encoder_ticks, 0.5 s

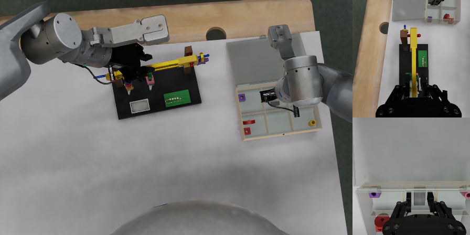R joints 59 52 -93 -95 127 36 -53, 378 -242 45, 12 0 -99, 5 -100 1, 28. L joints -95 41 113 -94 -63 29 -35, 431 46 223, 6 -55 -83, -99 -12 1, 19. Camera 133 11 1190, 19 -2 -98, -8 -100 0
2716,2637,988,963,3493,2460,1439,28,970,2510,3335,974,1331,2381,1648,19

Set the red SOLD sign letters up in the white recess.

2709,2636,986,970,3480,2457,1456,0,968,2510,3335,974,1332,2382,1648,19
